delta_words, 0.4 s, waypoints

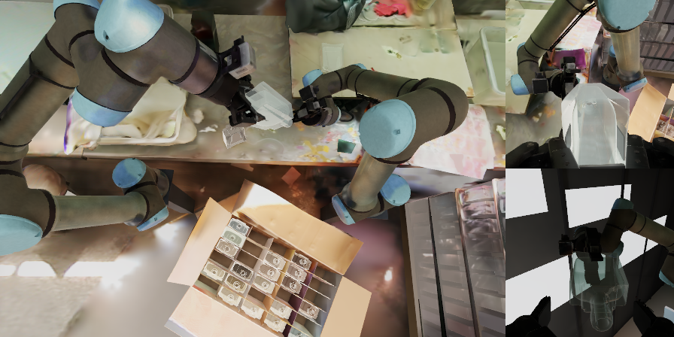R 105 575 333, -58 -71 -39, -76 65 -5, 88. L 11 482 293, 56 82 10, 11 5 -99, 50. Camera 1063, 0 96 30, 100 0 0

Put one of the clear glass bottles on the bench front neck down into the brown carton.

R right 1 up 9 away 13 tipaway 0 close 1 L left 10 up 11 near 2 tipaway 0 close 40
